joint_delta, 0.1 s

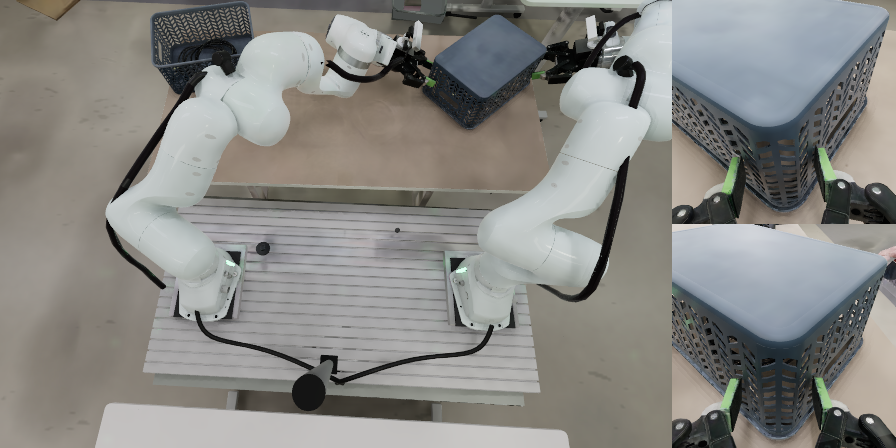R joints -21 49 -22 -74 69 72 -132, 631 -563 69, 10 92 -38, 99 -10 0, 61. L joints -33 53 -8 -68 -78 132 114, 592 -249 66, -9 -92 -38, -100 9 0, 62. Camera -232 20 933, 35 1 -94, 4 -100 0

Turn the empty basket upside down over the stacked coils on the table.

R501504505499497497496487 L499509495509493508508485
